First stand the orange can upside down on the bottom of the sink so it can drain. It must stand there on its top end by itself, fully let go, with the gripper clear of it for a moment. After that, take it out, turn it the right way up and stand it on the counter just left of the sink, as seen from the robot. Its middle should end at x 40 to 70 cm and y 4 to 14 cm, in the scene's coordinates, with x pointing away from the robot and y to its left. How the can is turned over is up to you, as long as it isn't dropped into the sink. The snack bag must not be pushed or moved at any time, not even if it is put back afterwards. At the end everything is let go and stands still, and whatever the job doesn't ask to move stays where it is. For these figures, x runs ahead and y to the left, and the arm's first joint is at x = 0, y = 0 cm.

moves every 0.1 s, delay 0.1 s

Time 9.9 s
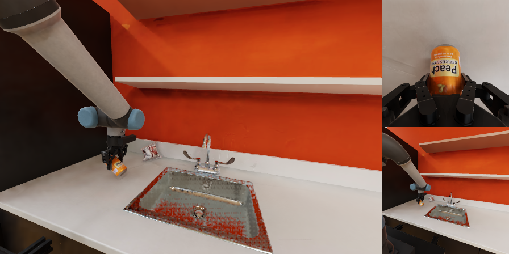C510 R412581404495600502473501404053

R516515492491500467490
R516516492491500468490
R515516492491500470490
R513514493492500475490
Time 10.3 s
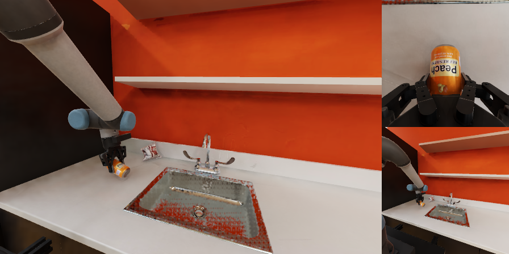C510 R416584403522597495473501404053

R511513494493500478490
R510512494494500480490
R510512495494500481490
R508511495495500483490
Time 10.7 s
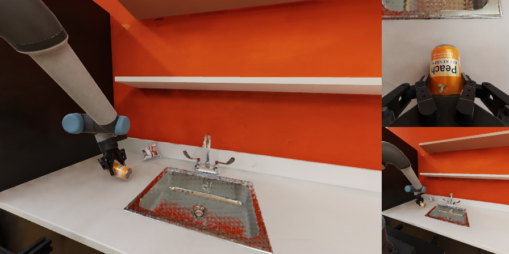C510 R419587401541591490474501404053

R506511496496500488490
R504511497497500492490
R502510498498500496490
R502508498
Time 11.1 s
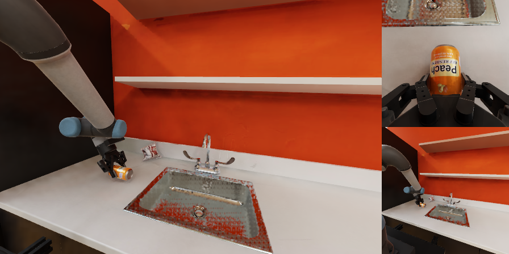C510 R421589401551585487474501404053

R501506499499500499515
R501505499499500500515
R501505499501500507515
R501505499503500515515
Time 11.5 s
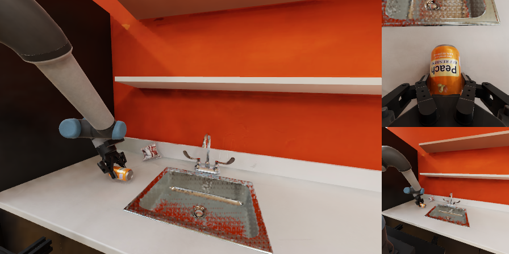C510 R421590401551585487474501404053

R502505498505500522515
R502503498507500526500
R502502498508500529500
R502501498508500530500
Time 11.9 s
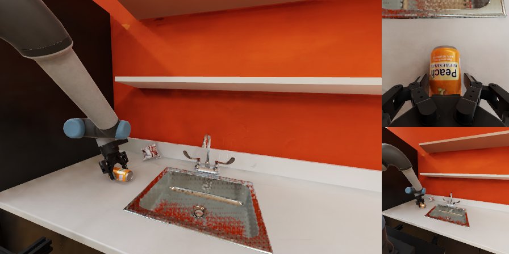C510 R421591400538592490473500404068

R502500499509500530500
R502500499509500531500
R502500499509500531500
R502500498509500531500
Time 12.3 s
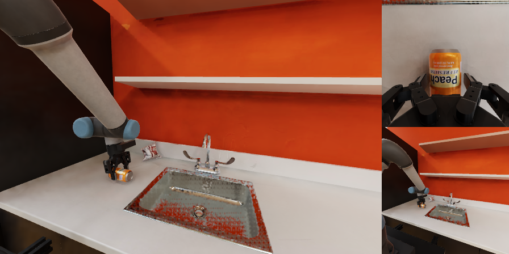C510 R421591400513599496473500404068

R502499498509500531500
R502499498509500531500
R502499498507500523500
R502499499507500523500
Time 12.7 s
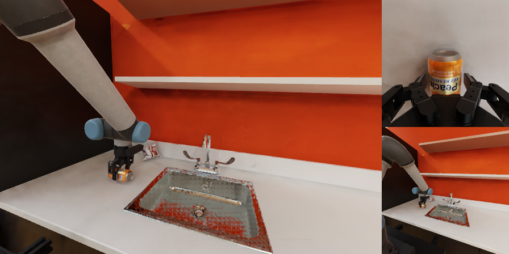C510 R421591400488599503473500404068

R502499499507500524500
R502499499506500519500
R502500498506500521500
R502500497506500523500
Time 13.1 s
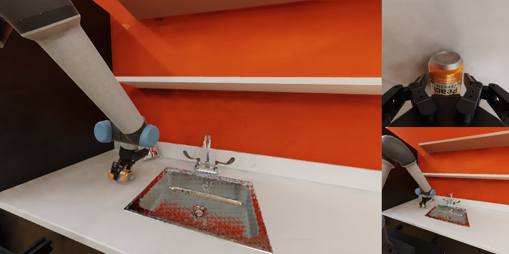C510 R422590401470595509473501404068

R501501497507500526500
R501501497507500529500
R501501497508500530500
R502501497508500531500
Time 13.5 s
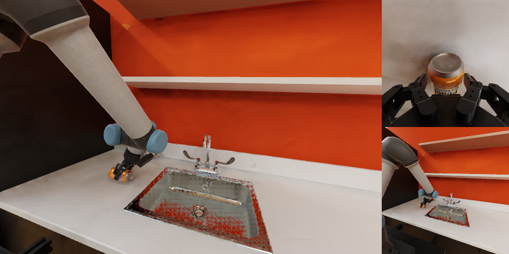C510 R422590400451586514473501404068

R502501497506500524500
R501501497504500517500
R501501498502501510500
R501501499501501505500
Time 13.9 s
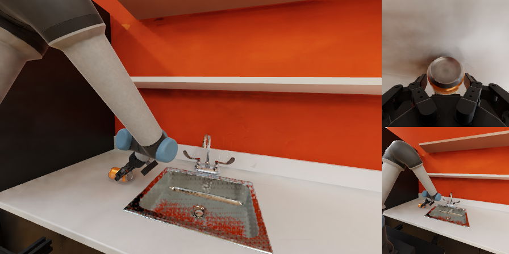C510 R423590400435573518474501404068

R501502499
R500502499
R500502498
R499502498
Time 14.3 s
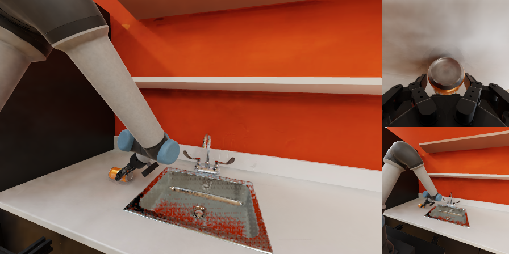C510 R423590400433571519473501404068

R499501498
hold
hold
hold
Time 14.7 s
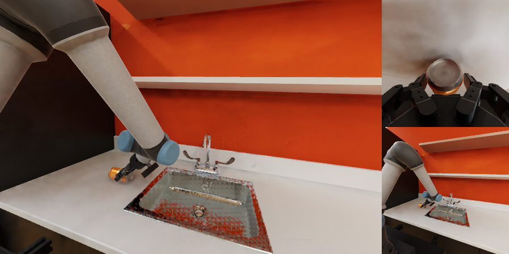C510 R423590400432571519473500404068

hold
hold
R500499501500499500460
R500499501500499500460
R500499501500499500460
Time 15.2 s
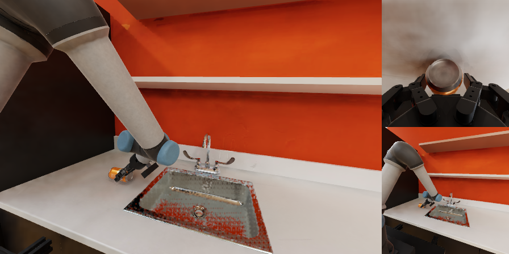C510 R423590399432571519473500404068

hold
R501499501500500500460
R500500501500500500460
R502495500498500492460
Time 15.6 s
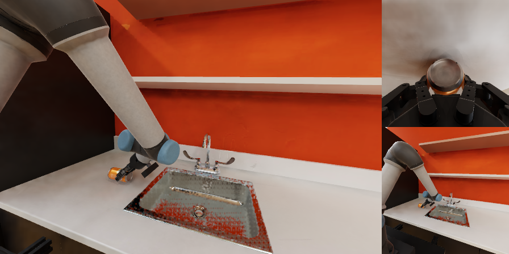C510 R423590400432571519473500404053

R504489499496500484460
R506484498494500476490
R508480497492500470490
R509477497492501467490
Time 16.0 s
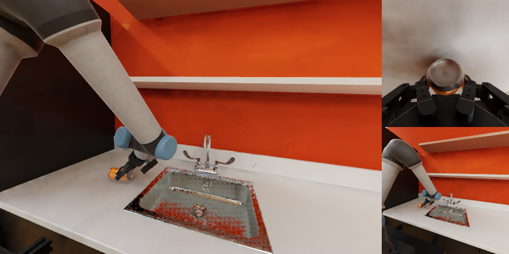C510 R423589399440578516474499403053

R509476497492501466490
R509475498492501466490
R510474498492501466490
R510474498492501466490
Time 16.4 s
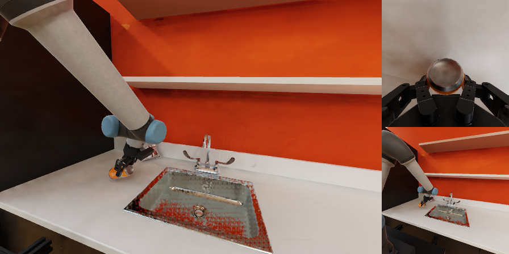C510 R425584398464593509474499403053

R510473498492500465490
R510473497492500465490
R509472497492500465490
R509472497492500466490
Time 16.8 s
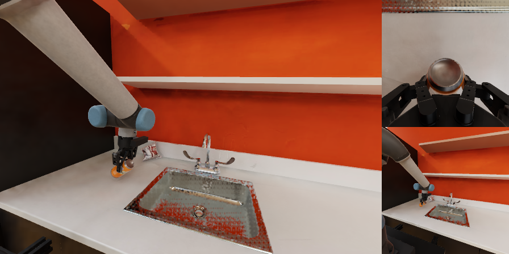C510 R427579397491600502474499403053

R509472497492501466490
R509472497492501466490
R509472497491501466490
R507479498493500474490
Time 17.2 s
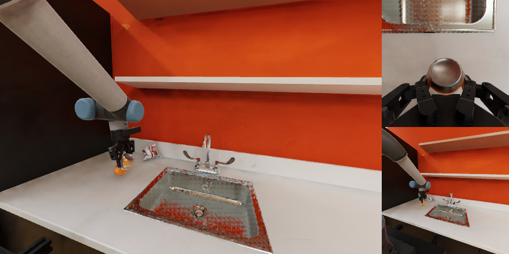C510 R429572396520598494474500403053

R504485499496500482490
R502491500498500489490
R501496500499500495490
hold
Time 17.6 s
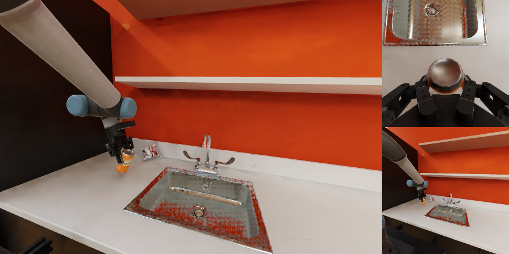C510 R431568396537592490474500403053

hold
hold
hold
hold
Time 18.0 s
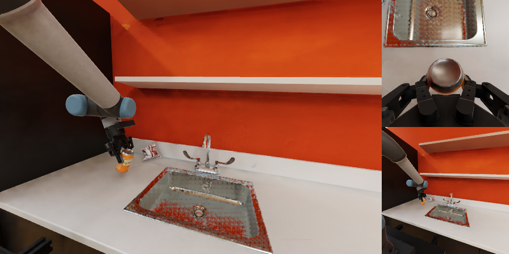C510 R431568396538592490474500403053

R517505500500501498490
R561514498500503491490
R619526488498506483490
R612524487498506484490
R650530467494509479490
R616523469495508484490
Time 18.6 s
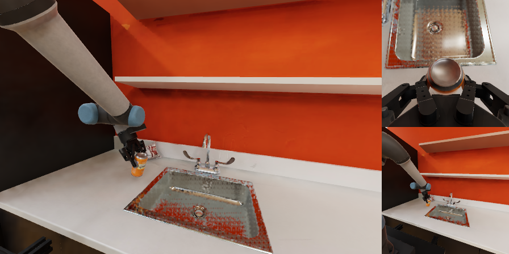C510 R451572395547587488471503404053

R637524448491511480490
R603518455493508485490
R610517441491510484490
R592513443491509486490
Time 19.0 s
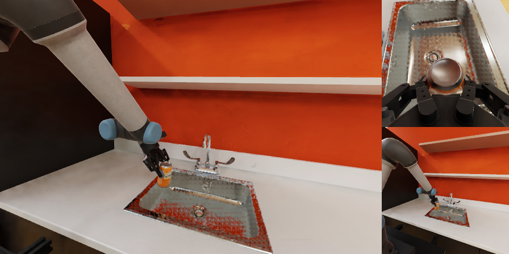C510 R481578386558579480464503407053

R568510455493507490490
R544506468495505493490
R524504481497503496490
R512502490
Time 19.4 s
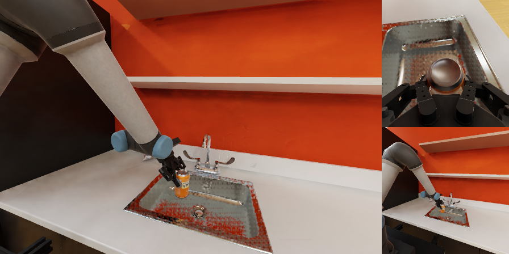C510 R499580376564571471458501409053

R505502494
R502501496
R501501497
hold
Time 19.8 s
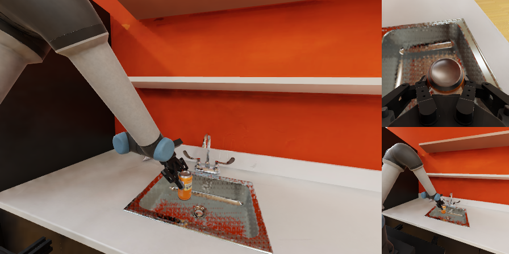C510 R501581374565570470457501410053

hold
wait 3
R499506501
R499512501
R499517501
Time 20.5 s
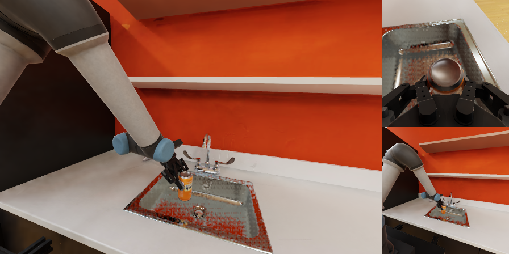C510 R501581373565570470457501410053

R499521501
R499524501
R499523501
R499523501
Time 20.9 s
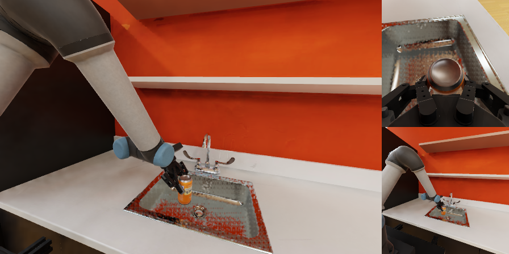C510 R501586374565570470457501410053

R499524501
R499524501
R499525501
R499525501
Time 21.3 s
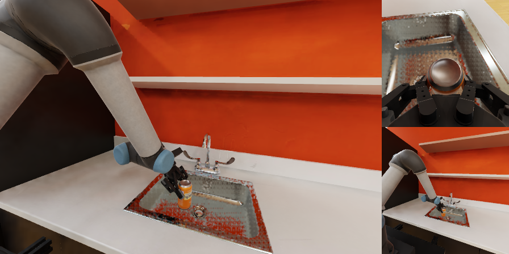C510 R501591374565570470457501410053

R499523500
R499522500
R499520500
R499519501
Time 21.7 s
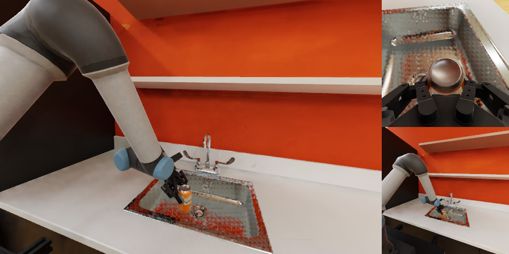C510 R501597374565570470457501410053

R499518501
R499516501
R499515501
R499513501
